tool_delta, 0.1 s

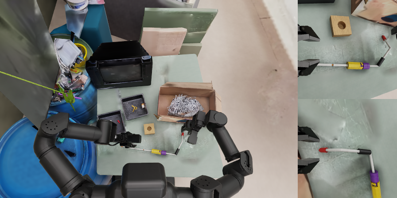R 268 1243 286, -19 98 -9, -94 -15 32, 37. L -67 1230 222, 47 88 8, -4 11 -99, 41. Camera 1314, 2 92 38, 100 -2 0

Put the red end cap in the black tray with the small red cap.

R500500500500500500501 L525515518495509501501
